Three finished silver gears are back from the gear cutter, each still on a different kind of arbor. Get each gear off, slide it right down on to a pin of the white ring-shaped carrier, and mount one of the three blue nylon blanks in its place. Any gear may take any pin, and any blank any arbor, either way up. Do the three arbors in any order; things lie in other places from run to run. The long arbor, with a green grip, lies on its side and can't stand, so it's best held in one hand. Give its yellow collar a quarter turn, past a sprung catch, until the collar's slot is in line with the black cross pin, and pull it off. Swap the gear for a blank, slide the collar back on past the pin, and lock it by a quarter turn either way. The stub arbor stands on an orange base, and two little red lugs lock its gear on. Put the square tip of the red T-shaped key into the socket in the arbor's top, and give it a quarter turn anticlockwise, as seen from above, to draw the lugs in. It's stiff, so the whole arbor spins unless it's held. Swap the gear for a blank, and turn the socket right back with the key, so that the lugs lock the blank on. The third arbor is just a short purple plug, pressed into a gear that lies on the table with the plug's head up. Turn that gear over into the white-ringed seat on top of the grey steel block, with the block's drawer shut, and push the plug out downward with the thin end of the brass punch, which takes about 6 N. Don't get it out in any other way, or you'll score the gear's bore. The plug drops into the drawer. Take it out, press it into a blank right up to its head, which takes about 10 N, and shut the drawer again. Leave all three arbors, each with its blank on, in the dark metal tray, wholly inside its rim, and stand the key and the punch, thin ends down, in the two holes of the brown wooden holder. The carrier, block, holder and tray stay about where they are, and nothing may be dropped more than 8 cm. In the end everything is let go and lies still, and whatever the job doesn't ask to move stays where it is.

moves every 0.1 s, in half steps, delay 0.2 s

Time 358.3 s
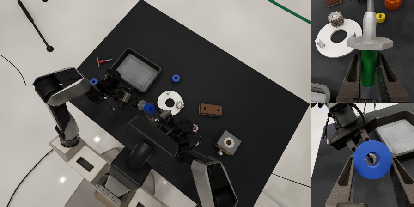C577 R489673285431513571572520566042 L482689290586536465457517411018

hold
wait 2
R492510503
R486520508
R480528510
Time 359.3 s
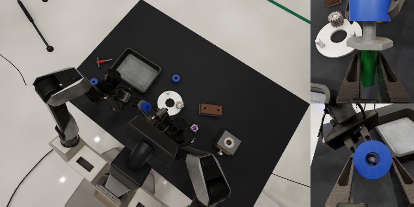C577 R485678288431513571572520566042 L482689290586536465457517411018

R490514507
R497506502
hold
hold
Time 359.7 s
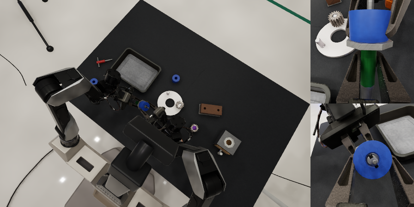C577 R482681289431513571572520566042 L482689290586536465457517411018

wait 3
R499502498500500500514
R499502498500500500514
R500502500500500500513
R500500500
hold
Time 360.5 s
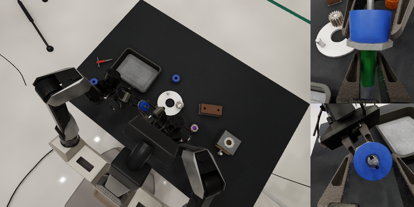C577 R482681290431513571572520567054 L482689291586536465457517411018

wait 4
R516482491
R530466483503502500500
R539452481503502498500
R539450481
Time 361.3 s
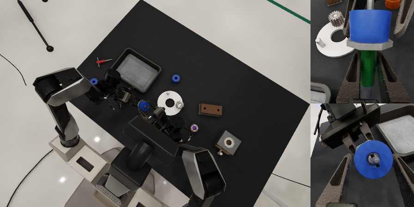C577 R483681289431514571572520566055 L482689291586536465457517411018

R537464483493496488489
R534480482484494475489
R541492477470490460492
R547498470462486449500
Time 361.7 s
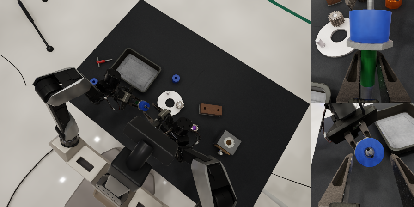C577 R489677284431523568572519567049 L482689291586536465457517411018

R555520467456484438500
R560542463452482429500
R562564459447480425500
R559582459447478425500
